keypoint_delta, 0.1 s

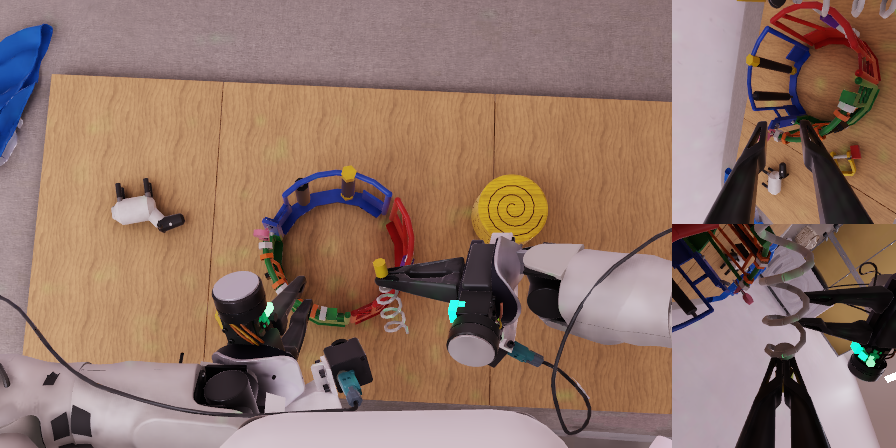R 49 854 99, -94 34 7, -27 -60 -76, 4. L -29 860 83, 33 67 67, 21 64 -74, 23. Camera 1058, 0 98 18, 100 0 0

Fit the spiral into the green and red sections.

R495498507498499491502509494 L500500500501503496499498503
